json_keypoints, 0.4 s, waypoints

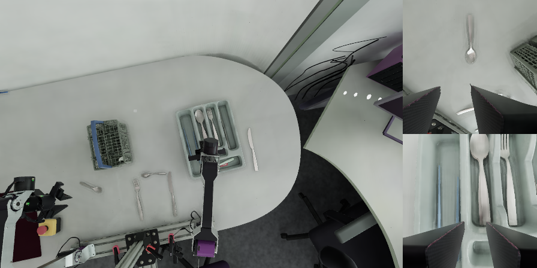R 374 -384 102, 35 0 -94, 1 -100 0, 27. L 265 244 181, -17 -24 -96, 81 -59 1, 34. Camera 348 -358 1094, 10 -2 -99, -20 -98 0
{"right": {"points": [332.0, -384.3, 215.0, 373.2, -360.3, 102.4, 373.8, -407.6, 102.5]}, "left": {"points": [284.9, 272.9, 296.1, 286.6, 228.2, 181.6, 243.3, 259.8, 181.1]}}

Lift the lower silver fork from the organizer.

{"right": {"points": [368.4, -457.9, 204.4, 410.5, -433.9, 92.1, 411.2, -481.4, 92.2]}, "left": {"points": [285.0, 273.0, 296.3, 286.8, 228.3, 181.7, 243.2, 260.1, 181.3]}}
